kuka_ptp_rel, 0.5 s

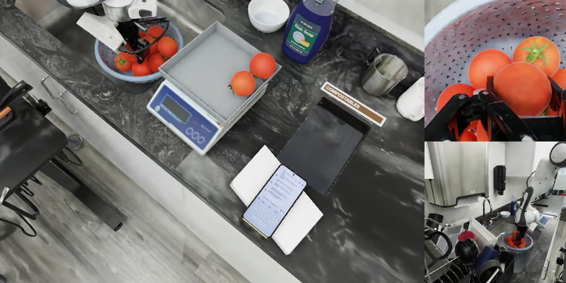R joints -13 45 -5 -124 16 167 -34, 495 -174 -74, -1 1 -100, -1 100 1, 59. Camera 135 -717 672, 35 22 -91, 63 -78 6

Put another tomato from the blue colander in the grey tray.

PTP_REL {A1 3.67, A2 -12.30, A3 -8.03, A4 -4.08, A5 -2.99, A6 -7.89, A7 -0.07}
GRIP(18.7)
